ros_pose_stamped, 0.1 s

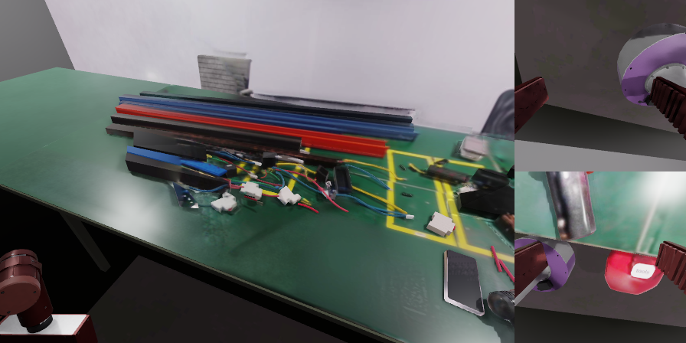R 300 -646 165, -1 1 -100, -19 -98 0, 92. L 318 414 -31, -31 1 -95, 0 -100 -1, 92. Base. Head 0 38. Camera 177 -2 635, 79 0 -61, 0 -100 0
right_pose: {position: {x: 0.2997, y: -0.6461, z: 0.1654}, orientation: {x: -0.995, y: 0.095, z: 0.006, w: 0.002}}
right_gripper: {position: 0.0920}
left_pose: {position: {x: 0.3178, y: 0.4135, z: -0.0309}, orientation: {x: -0.987, y: -0.001, z: 0.158, w: 0.007}}
left_gripper: {position: 0.0920}
base: {forward: 0.0000, left: 0.0000, turn_left: 0.000}
head: {pan: 0.002, tilt: 0.662}

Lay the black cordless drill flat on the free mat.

right_pose: {position: {x: 0.2997, y: -0.6461, z: 0.1654}, orientation: {x: -0.995, y: 0.095, z: 0.007, w: 0.002}}
left_pose: {position: {x: 0.3179, y: 0.4133, z: -0.0310}, orientation: {x: -0.987, y: -0.001, z: 0.158, w: 0.007}}
base: {forward: 0.0093, left: 0.0040, turn_left: 0.014}
head: {pan: 0.000, tilt: 0.663}
